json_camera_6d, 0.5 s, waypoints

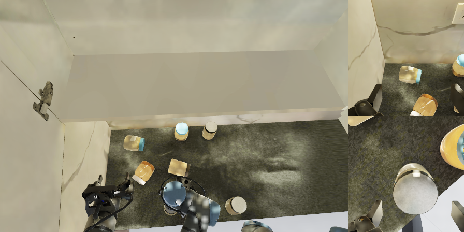R -10 407 871, -3 51 86, 76 57 -32, 87. L -211 211 670, -9 -43 90, 100 -5 7, 87. Camera 1109, 3 -51 -86
{"right": {"position": [-0.010, 0.407, 0.871], "rotation": [0.654, -0.639, 0.404, 0.756, 0.574, -0.316], "gripper": 0.087}, "left": {"position": [-0.211, 0.211, 0.670], "rotation": [-0.018, -0.899, -0.437, 0.996, -0.055, 0.072], "gripper": 0.087}}

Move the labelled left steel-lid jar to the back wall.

{"right": {"position": [-0.011, 0.437, 0.921], "rotation": [0.654, -0.640, 0.404, 0.756, 0.573, -0.317], "gripper": 0.088}, "left": {"position": [-0.211, 0.211, 0.670], "rotation": [-0.018, -0.899, -0.437, 0.996, -0.055, 0.072], "gripper": 0.087}}
